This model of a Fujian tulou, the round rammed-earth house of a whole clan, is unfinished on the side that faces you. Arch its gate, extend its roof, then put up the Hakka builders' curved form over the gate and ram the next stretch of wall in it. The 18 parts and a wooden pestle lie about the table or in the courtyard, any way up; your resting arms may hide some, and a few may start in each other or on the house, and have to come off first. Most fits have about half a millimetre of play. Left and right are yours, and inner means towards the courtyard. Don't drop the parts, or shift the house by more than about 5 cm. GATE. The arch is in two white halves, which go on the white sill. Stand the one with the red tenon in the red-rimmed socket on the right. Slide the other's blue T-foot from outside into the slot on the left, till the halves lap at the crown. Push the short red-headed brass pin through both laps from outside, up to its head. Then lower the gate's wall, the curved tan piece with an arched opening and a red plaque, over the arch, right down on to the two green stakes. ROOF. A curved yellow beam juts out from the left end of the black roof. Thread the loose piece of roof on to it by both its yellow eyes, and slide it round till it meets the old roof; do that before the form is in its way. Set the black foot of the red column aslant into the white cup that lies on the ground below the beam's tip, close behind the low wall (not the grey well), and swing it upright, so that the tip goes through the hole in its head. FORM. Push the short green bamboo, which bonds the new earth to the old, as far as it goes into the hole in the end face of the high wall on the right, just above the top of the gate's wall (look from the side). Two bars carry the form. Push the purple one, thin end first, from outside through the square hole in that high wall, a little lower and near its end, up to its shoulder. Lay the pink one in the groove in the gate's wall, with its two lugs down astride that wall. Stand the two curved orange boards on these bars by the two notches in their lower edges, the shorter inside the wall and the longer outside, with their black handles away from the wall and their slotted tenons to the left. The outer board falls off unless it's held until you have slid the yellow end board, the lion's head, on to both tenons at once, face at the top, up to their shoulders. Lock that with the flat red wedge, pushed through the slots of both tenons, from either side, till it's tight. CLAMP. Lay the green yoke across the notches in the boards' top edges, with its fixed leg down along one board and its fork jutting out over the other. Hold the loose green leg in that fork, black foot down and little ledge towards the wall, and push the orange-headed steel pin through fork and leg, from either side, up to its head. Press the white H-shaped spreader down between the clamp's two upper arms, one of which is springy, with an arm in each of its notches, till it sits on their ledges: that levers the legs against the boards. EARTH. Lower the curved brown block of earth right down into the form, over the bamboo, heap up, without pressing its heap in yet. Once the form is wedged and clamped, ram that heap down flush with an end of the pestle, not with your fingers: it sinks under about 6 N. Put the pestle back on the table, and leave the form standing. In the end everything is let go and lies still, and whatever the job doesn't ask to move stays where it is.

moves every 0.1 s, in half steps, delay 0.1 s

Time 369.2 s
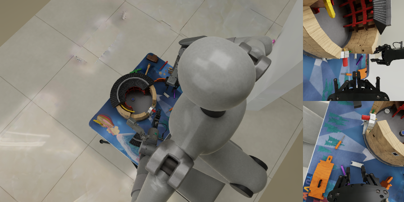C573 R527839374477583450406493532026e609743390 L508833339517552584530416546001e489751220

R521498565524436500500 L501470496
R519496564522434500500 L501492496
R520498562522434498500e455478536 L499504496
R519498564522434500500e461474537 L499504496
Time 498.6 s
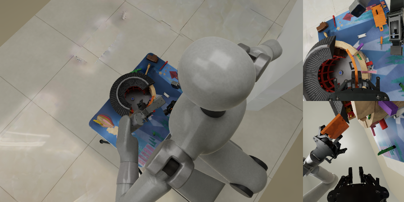C573 R516817333416512447527594478016e619745380 L495817344525580554566527430006e477750229

L497534531466468475495
L502546512475476482495
L505548505486486490495
L506532497493494495495
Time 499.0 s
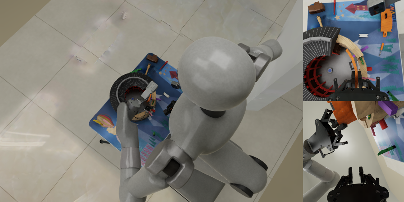C573 R516817333416512447527594478016e619745380 L494824349528586542581502441006e480757243

L504512499
hold
hold
hold
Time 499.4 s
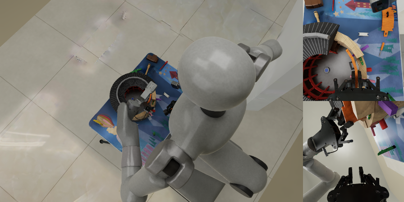C573 R516817333416512447527594478016e619745380 L495827348528587541582500443006e481758244

hold
L506504497
L507506495502498500495
L509506494
L503508493
L499510496
L499510496
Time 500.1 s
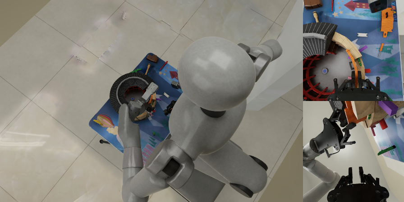C573 R516817333416512447527594478016e619745380 L496828348528586542582500443006e482758243

L500506498
hold
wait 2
L500504500
L502508498
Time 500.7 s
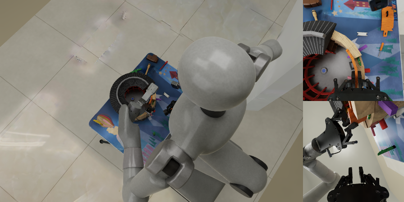C573 R516817333416512447527594478016e619745380 L496829347528586542582500443006e483759243

L502506498
hold
hold
hold
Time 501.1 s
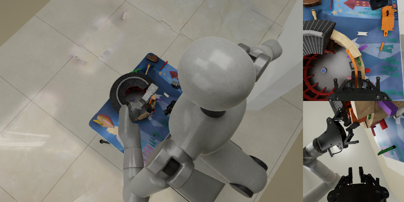C573 R516817333416512447527594478016e619745380 L496830347528586542582500443006e483759242

L500500500500500500514
L500500500500500500505
L500500500500500500509
hold
hold
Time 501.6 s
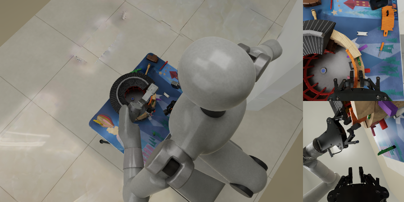C573 R516817333416512447527594478016e619745380 L496830347528586542582500443014e483759242

hold
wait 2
L496478499500502502500
L491454497498504502500
L457440485496518515500
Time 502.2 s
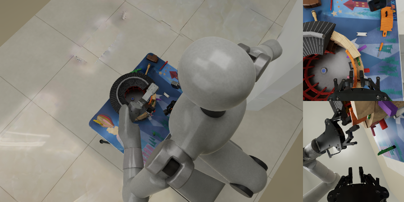C573 R516817333416512447527594478016e619745380 L496827347528587541582500443015e481758242

L427440474494532525500
L399454466494544535500
L388466462490552540500
L386480460489554542500
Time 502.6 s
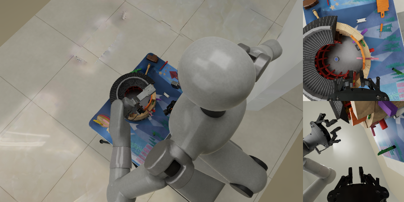C573 R516817333416512447527594478016e619745380 L482817341521593531564511424015e468749242

L388488462489554542500e432428505
L394502459489552542500e442432503
L394510459489552544500
L402526461489554542500
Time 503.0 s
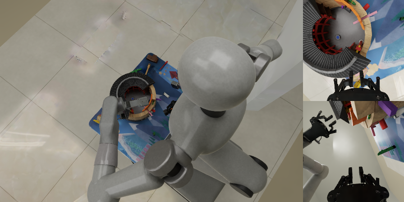C573 R516817333416512447527594478016e619745380 L460816334501598520524519405015e456737244

L407540463488554540500
L415564463486552541500
L421582464486550541500
L440590469489546534500
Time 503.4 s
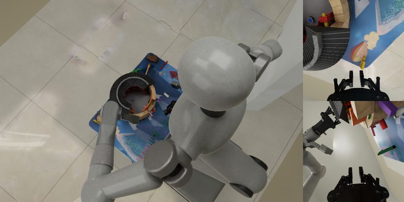C573 R516817333416512447527594478016e619745380 L440825328477596517481512403015e454733244

L449590474490538528500
L465580481491524518500
L474568490493514509500
L488536498496506503500
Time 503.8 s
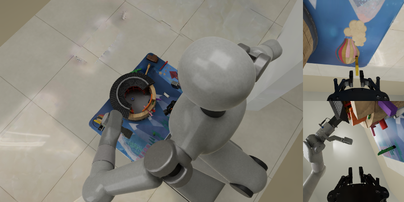C573 R516817333416512447527594478016e619745380 L430841324465592519457502410015e455735247

L497514494
hold
hold
hold
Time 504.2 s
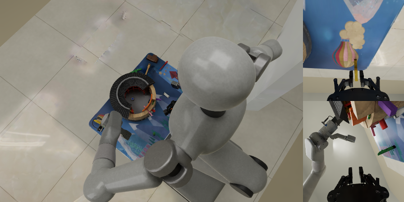C573 R516817333416512447527594478016e619745380 L429845324464592518456500410015e455737249

hold
L496514503
L491524506
L491526506
L494522501
L494518501
